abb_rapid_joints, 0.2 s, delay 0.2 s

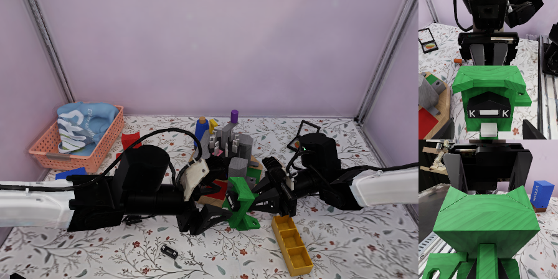R joints 37 94 44 25 -71 -22, 194 -61 185, -30 94 -13, 95 31 -1, 14. L joints -62 81 51 5 9 3, 176 -3 213, 27 -87 -40, -95 -30 1, 67. Camera -171 12 679, 76 2 -65, 2 -100 0
T_ROB_R: MoveAbsJ [37.0,93.9,43.9,25.3,-71.5,-21.6], vmax, fine, tool0;
T_ROB_R: g_MoveTo 14.0;
T_ROB_L: MoveAbsJ [-62.1,81.1,50.7,5.1,8.7,2.8], vmax, fine, tool0;
T_ROB_L: g_MoveTo 67.2;

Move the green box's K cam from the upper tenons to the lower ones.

T_ROB_R: g_MoveTo 0.0;
T_ROB_L: MoveAbsJ [-62.5,85.0,52.2,8.7,8.4,2.3], vmax, fine, tool0;
T_ROB_L: g_MoveTo 67.8;
